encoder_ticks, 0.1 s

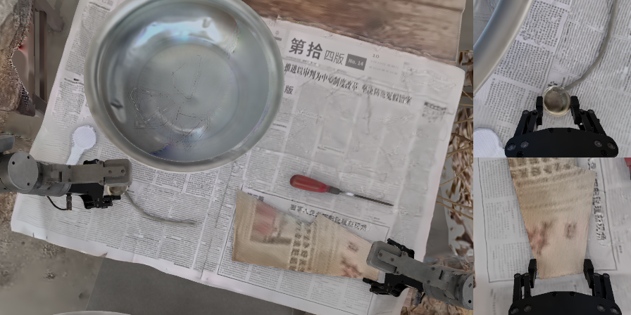R joints 30 69 -71 -79 19 -10 48, 304 -324 19, 3 52 -85, 100 -7 -1, 61. L joints -35 67 82 -106 -33 26 -20, 291 198 23, 17 -42 -89, -93 -37 0, 36. Camera 234 -70 1137, 16 5 -99, 31 -95 0
2388,2833,1239,1152,2265,1935,2598,61,1655,2815,2982,845,1677,2343,1818,36

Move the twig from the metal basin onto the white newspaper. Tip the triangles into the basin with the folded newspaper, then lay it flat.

2388,2833,1239,1152,2265,1935,2598,69,1658,2840,2984,845,1681,2322,1810,0
